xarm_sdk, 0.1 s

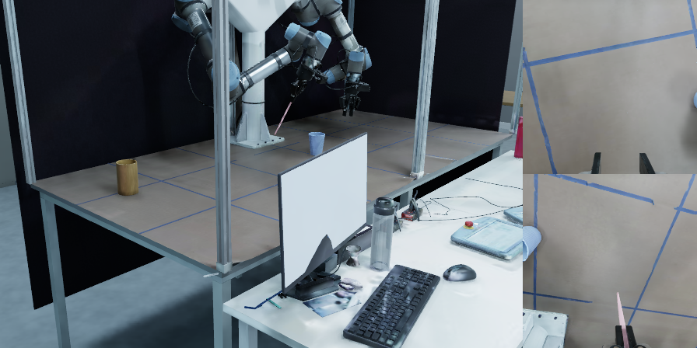R 452 -232 315, -41 -16 -90, 23 -97 7, 7. L 445 254 175, -4 -11 -99, -22 -97 12, 44. Camera 2000 -2177 726, -64 71 -30, 75 67 0
right.set_servo_cartesian([452.4, -231.6, 314.5, 175.6, 25.6, 11.5])
right.set_gripper_position(70)
left.set_servo_cartesian([444.7, 254.3, 175.2, 173.2, 0.5, -13.1])
left.set_gripper_position(424)

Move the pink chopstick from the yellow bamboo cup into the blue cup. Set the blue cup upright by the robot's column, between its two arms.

right.set_servo_cartesian([473.2, -119.0, 311.5, 175.8, 25.3, 11.6])
right.set_gripper_position(0)
left.set_servo_cartesian([444.7, 314.5, 184.6, 173.0, 0.2, -13.1])
